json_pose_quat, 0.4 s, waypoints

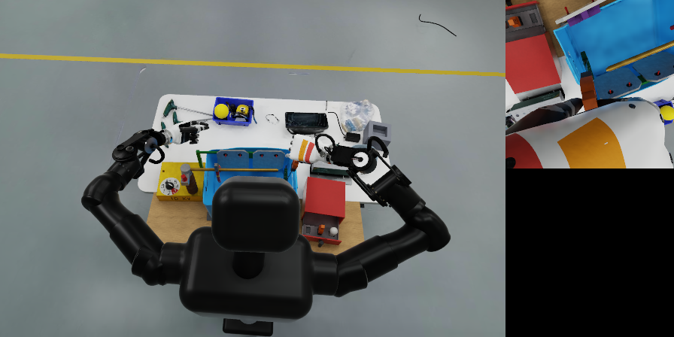R 380 -140 403, 9 13 -99, 28 95 15, 14, tips -40 132 183, -44 170 202, -47 126 145, -65 132 133, -87 137 128. L 547 193 343, 35 -93 10, 75 22 -62, 34, tips 36 104 197, 39 172 208, 41 119 149, 61 124 139, 84 127 136. Camera -169 -10 1284, 50 2 -87, 6 -100 2
{"right": {"position": [0.380, -0.140, 0.403], "rotation": [0.037, 0.147, 0.986, 0.073], "gripper": 0.014, "thumb": [-0.040, 0.132, 0.183], "index": [-0.044, 0.170, 0.202], "middle": [-0.047, 0.126, 0.145], "ring": [-0.065, 0.132, 0.133], "little": [-0.087, 0.137, 0.128]}, "left": {"position": [0.547, 0.193, 0.343], "rotation": [0.437, 0.178, 0.648, -0.598], "gripper": 0.034, "thumb": [0.036, 0.104, 0.197], "index": [0.039, 0.172, 0.208], "middle": [0.041, 0.119, 0.149], "ring": [0.061, 0.124, 0.139], "little": [0.084, 0.127, 0.136]}}

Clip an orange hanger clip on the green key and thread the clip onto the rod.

{"right": {"position": [0.380, -0.131, 0.366], "rotation": [-0.015, 0.150, 0.987, 0.055], "gripper": 0.000, "thumb": [-0.040, 0.131, 0.183]}, "left": {"position": [0.549, 0.220, 0.341], "rotation": [0.437, 0.177, 0.650, -0.596], "gripper": 0.040, "index": [0.039, 0.171, 0.208]}}
